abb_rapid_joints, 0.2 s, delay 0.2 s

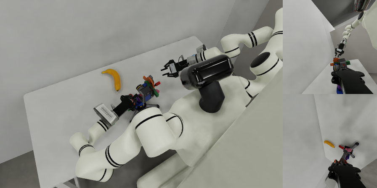R joints 41 50 -151 -125 22 14 -171, 340 -75 252, 48 64 -60, -82 9 -56, 19. L joints -7 -94 114 50 29 84 -36, 290 117 239, 31 -95 1, -92 -30 -26, 0. Camera -176 348 1035, 48 -27 -83, -49 -87 0
T_ROB_R: MoveAbsJ [41.4,49.9,-151.5,-125.1,22.2,14.0,-171.0], vmax, fine, tool0;
T_ROB_R: g_MoveTo 18.7;
T_ROB_L: MoveAbsJ [-6.5,-94.2,114.2,50.2,28.7,83.9,-35.9], vmax, fine, tool0;
T_ROB_L: g_MoveTo 0.0;

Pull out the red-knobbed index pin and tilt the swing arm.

T_ROB_R: MoveAbsJ [32.4,53.5,-147.8,-128.3,6.9,17.0,-180.7], vmax, fine, tool0;
T_ROB_R: g_MoveTo 19.4;
